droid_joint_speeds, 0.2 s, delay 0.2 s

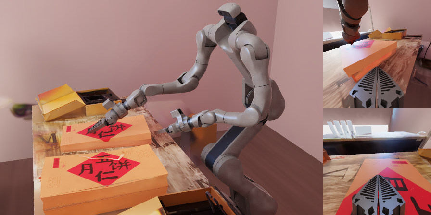R joints -47 -17 -6 -91 25 -34 -16, 693 -316 74, 83 -11 -55, -13 -99 1, 0. L joints 56 20 67 -101 -3 16 21, 323 -240 38, 62 -65 -43, -76 -64 -13, 0. Base. Camera 982 1627 919, -33 -88 -34, -94 35 0

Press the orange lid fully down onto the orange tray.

[0.00, 0.00, 0.00, 0.00, 0.00, 0.00, 0.00, 1.00, -0.01, -0.02, 0.00, 0.04, 0.00, -0.02, 0.00, 1.00, 0.000, 0.000, 0.00]
